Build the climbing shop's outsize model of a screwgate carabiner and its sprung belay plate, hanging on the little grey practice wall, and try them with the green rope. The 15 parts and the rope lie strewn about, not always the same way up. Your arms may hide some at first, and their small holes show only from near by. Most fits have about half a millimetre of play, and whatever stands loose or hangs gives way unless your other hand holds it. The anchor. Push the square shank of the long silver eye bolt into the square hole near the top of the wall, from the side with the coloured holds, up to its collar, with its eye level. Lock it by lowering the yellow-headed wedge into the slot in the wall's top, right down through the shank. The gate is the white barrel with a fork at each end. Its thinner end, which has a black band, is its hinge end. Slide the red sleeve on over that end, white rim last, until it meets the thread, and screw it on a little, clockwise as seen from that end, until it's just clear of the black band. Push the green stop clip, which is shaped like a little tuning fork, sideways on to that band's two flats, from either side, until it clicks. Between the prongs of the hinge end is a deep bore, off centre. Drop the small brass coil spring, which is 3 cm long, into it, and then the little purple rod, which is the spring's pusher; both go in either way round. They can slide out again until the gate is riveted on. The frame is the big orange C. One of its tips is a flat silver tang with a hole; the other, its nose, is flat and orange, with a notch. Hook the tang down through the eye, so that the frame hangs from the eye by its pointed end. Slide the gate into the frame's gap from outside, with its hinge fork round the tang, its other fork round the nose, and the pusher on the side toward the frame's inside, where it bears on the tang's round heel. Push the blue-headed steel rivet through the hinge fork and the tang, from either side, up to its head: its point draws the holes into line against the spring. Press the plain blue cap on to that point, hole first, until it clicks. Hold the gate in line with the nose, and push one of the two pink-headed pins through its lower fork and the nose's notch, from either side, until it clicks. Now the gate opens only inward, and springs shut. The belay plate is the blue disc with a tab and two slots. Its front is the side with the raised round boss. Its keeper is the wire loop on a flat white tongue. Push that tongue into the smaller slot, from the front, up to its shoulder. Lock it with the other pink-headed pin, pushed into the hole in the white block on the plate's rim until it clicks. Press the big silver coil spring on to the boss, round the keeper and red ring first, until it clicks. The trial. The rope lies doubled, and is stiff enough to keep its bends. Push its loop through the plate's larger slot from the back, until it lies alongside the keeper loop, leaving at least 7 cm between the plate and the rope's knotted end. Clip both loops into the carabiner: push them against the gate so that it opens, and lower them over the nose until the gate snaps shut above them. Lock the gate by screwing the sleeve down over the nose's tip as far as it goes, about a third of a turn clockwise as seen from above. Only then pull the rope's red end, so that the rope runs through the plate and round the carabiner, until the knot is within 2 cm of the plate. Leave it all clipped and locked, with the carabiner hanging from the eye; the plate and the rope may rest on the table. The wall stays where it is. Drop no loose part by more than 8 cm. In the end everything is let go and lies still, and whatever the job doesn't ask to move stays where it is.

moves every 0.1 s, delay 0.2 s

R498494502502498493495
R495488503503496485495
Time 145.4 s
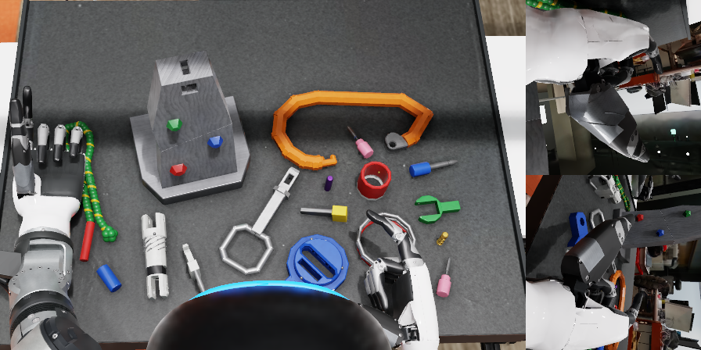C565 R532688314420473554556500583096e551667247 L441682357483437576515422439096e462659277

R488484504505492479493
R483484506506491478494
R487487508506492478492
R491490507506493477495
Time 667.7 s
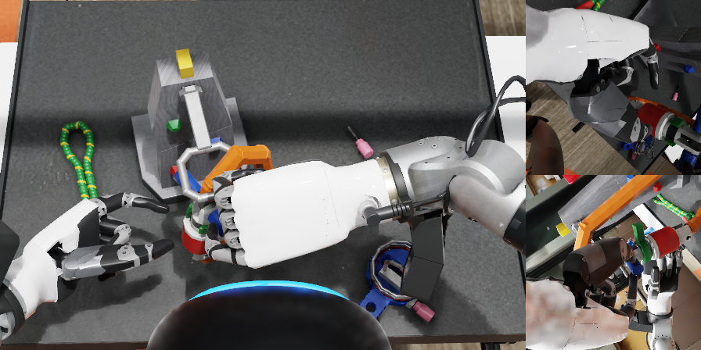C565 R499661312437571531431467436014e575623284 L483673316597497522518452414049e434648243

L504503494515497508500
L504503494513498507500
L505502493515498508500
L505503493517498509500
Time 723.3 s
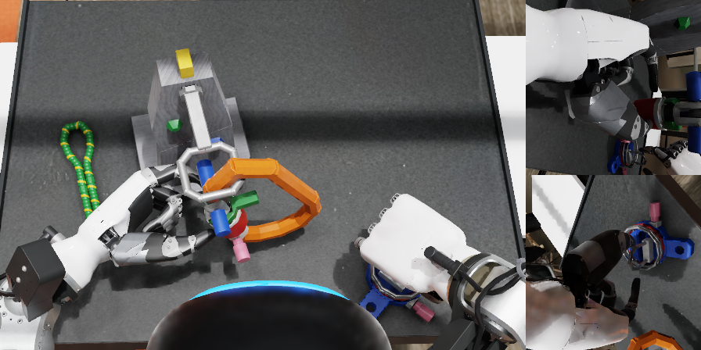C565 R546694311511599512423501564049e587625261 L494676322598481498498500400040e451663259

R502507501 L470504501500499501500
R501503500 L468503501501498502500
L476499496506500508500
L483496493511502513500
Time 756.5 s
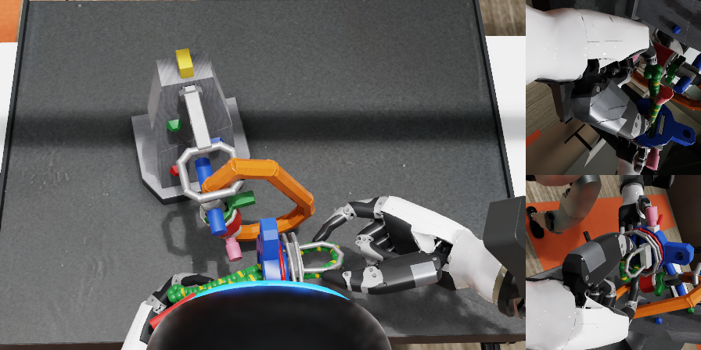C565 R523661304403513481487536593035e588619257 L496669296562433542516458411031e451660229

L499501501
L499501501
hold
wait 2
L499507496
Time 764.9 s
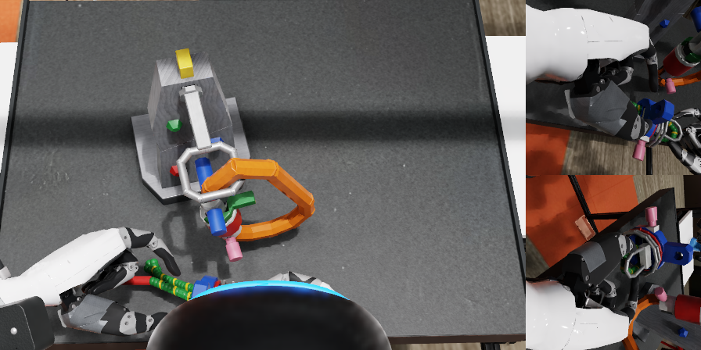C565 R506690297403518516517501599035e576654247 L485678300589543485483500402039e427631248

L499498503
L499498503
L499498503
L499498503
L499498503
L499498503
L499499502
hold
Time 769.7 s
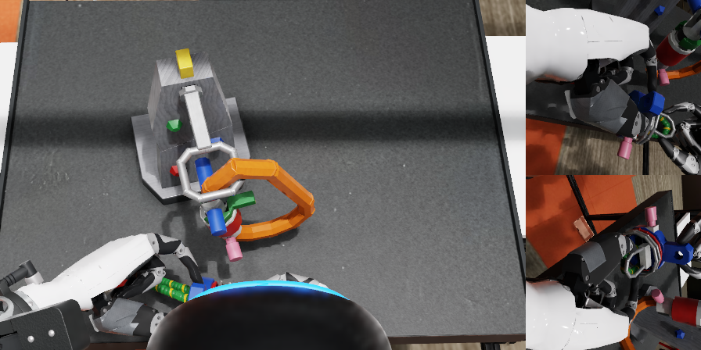C565 R505690297403518516516501599035e576654247 L491681300589542484483498401025e428636249

R502504500
R502505499
R502504499
R502504499
R502504500
R502504500
R502505499
R502504499
R502504499
R502504500
R502504500
R502504499
R502504499
R502504500
R502504500
R502504499
R502504499
R502504500
R502504499
R502504499
R502504500
R502504500
R502504499
R502504499
R502504499
R502504499
R502504500
R502504500
R502503500
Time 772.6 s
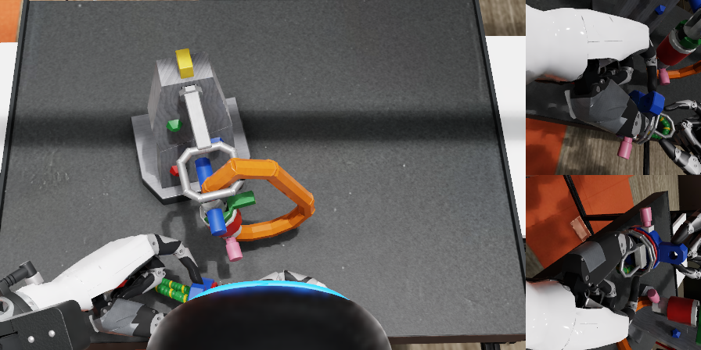C565 R505689297403516516516500599041e576654247 L491681300589543484483498401025e428636249

R502503500
R502503500
R510501498
R519500496
R525497496
R526495497
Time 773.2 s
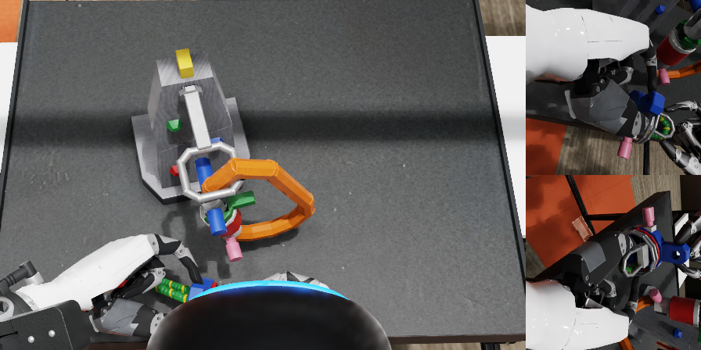C565 R507689296403518515515500599041e577652246 L491681300589543484483498401025e428636249

R530495509500501499500 L487497500500496499490
R532494520500500497500 L475493500500491499490
R529495523500501497500 L472491501501490498490
R527494528500501496496 L474488509502488498490
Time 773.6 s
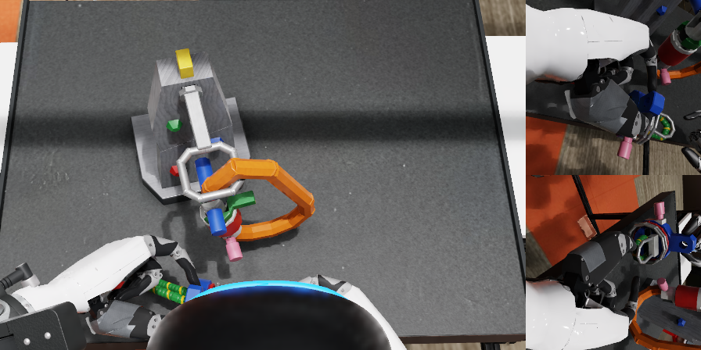C565 R516687297403520514514499599041e581647247 L487681299590542487487497401025e428633248

R527493533500500496500 L475486513503487497490
R525494532500501495500 L477489513502488498490
R523493534500501495500 L480489516502488498490
R519492535500501495500 L482489518501488498490
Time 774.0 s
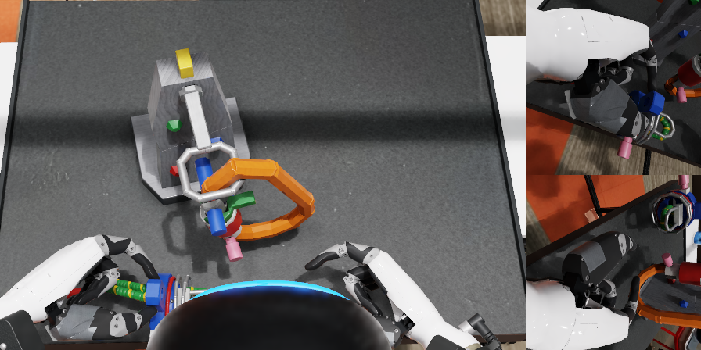C565 R522685305403523511511498599041e583644251 L480678300591541498499498400025e427627246

R519493536500501494500 L482491518500488499490
R516496526500502496500 L488495513500492499490
R512496523500502497500 L492496513501493499490
R508494523501502497500 L494497512500494500490
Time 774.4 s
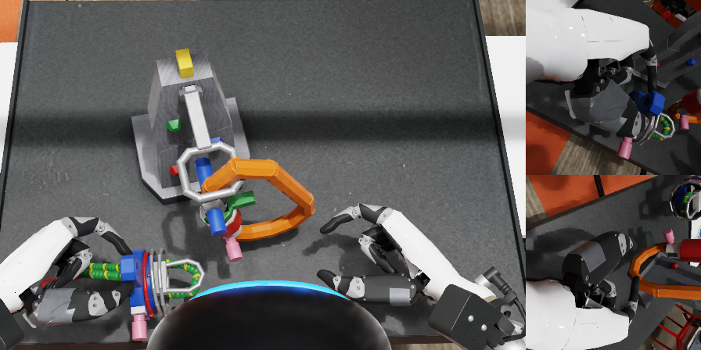C565 R527683314405529509508498600041e584641256 L474674306592538512513499401025e427623246

R506493524501502497500 L494498513500493501490
R505494521501503498500 L495498511499495500490
R505494519501503498500 L496499509500496500490
R506494518502503498500 L496499508500496500490
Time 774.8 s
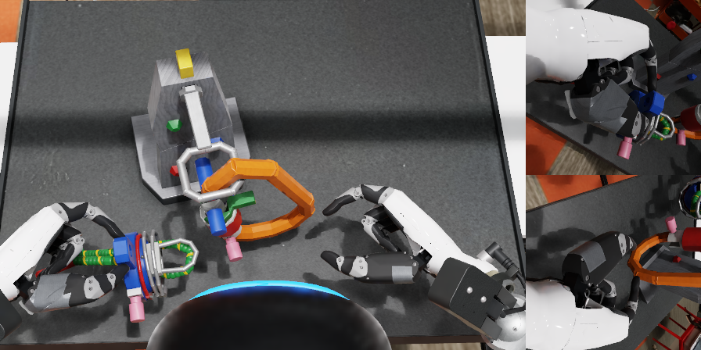C565 R527683319406532507507498600041e583641259 L473672310591537517519499402025e427623246

R506493518502502498500 L496500507500496501490
R506493517 L496499508500496501490
R506493518 L496499508500496501490
R506493515501503500500 L496500506
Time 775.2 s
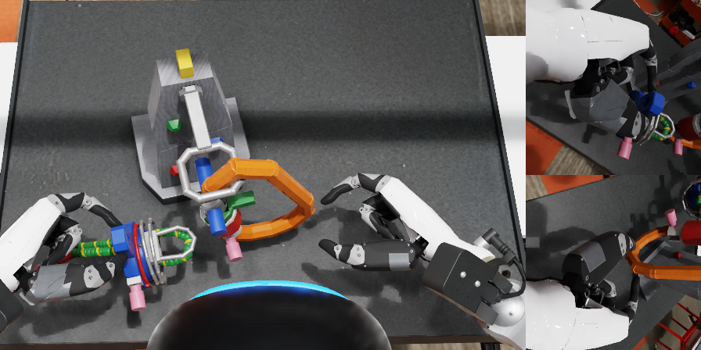C565 R526682322406534507506498600041e583641260 L472672312591537521523499403025e427623247

R506493513501503500500 L497501503
R506493510502503500500 L497501502
R506492510502503500500 L498501502
R506492510502503500500 L498501501
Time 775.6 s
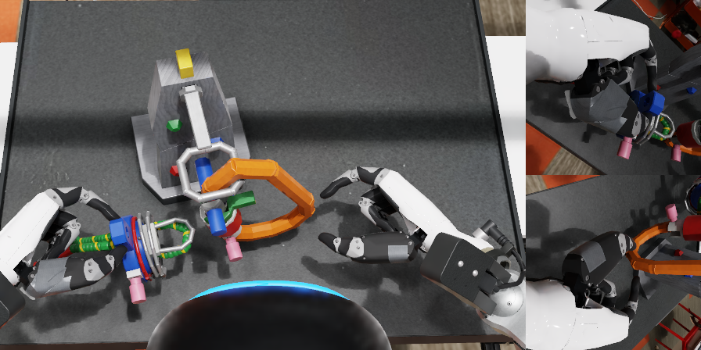C565 R526683323406535507507499600041e583641261 L472671313590537523525499403025e427623247

R506493510502503500500 L498501501
R506493510502503500500 L498501501
R506492510503503500500 L497501501
R506492510502502500500 L497501501
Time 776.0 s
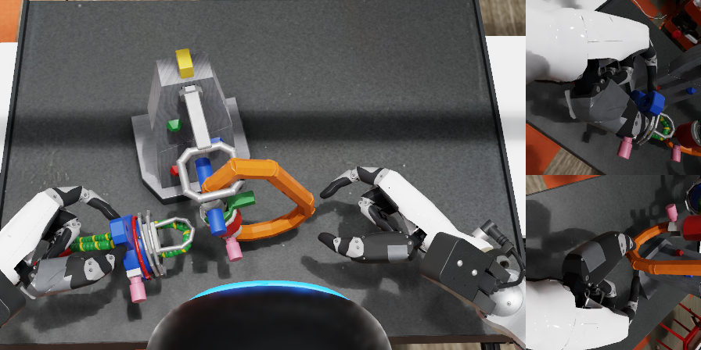C565 R526683323407535507507499600041e583641261 L472671313590537523525499403025e427623247

R506492509502502500500 L497501501
R506493509502502500500 L497501501
R507493510503503500500 L497501501
R506493510502503501500 L497501501
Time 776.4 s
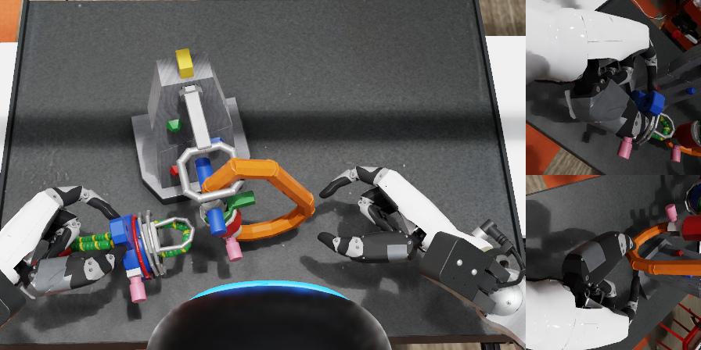C565 R526682323407535507506499600041e583641262 L472671313590537523525499403025e427623247

R506493510502503500500 L498502501
R506493509502503500500 L498502501
R506493509502503500500 L498501500
R506492509503502501500 L498502500
R507493509502502500500 L498501500
R507493509502503500500
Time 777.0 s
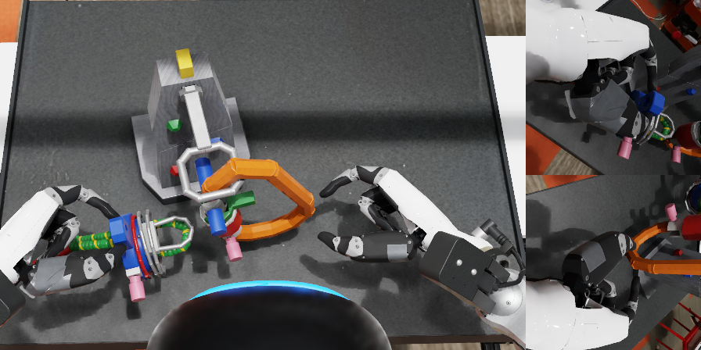C565 R526682323407535507507498600041e583641261 L472672313590537523525499403025e427623247

R506494509502503500500
R506493509502503501500
R506494509502503500500
R506494509502503500500
